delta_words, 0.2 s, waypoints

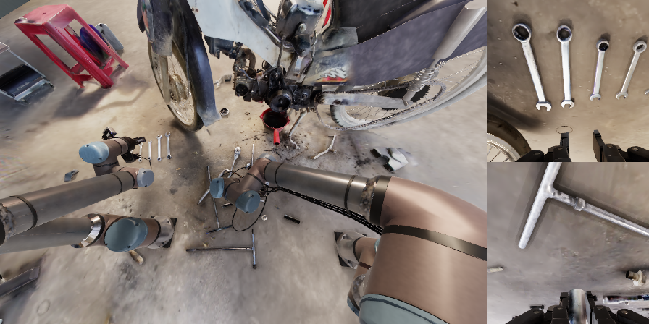R 77 720 190, 68 71 21, -31 2 95, 21. L -631 627 442, -19 71 68, -96 0 -27, 29. Camera 782, -5 91 41, 100 6 0

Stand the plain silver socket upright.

R down 3 near 1 tipaway 1 cw 1 close 21 L right 0 tipaway 0 open 1
